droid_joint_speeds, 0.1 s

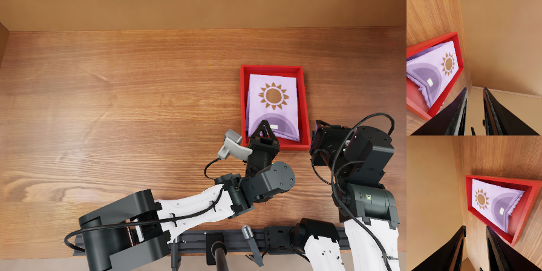R joints -11 43 33 -26 -9 87, 274 -273 191, 80 0 -60, -60 5 -80, 25. L joints -70 105 56 26 -54 -107, 282 -135 188, 95 -24 -22, 21 -7 97, 24. Camera 62 26 791, 31 -1 -95, -2 -100 0

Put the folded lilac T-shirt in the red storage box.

[0.00, 0.00, 0.00, 0.00, 0.00, -0.01, 0.73, 0.00, 0.00, 0.00, 0.01, 0.00, 0.00, 0.73]
